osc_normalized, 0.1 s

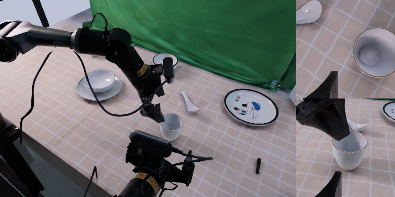R 170 -266 145, 92 15 -36, 18 -98 5, 99. L 289 -171 144, 25 -40 -88, -85 -53 -1, 98. Camera -111 -401 604, 60 41 -69, 57 -82 0

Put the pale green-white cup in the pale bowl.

[0.000, 0.000, 0.000, 0.000, 0.000, 0.000, -1.00, 0.014, -0.037, -0.064, -0.005, -0.002, 0.004, -0.99]
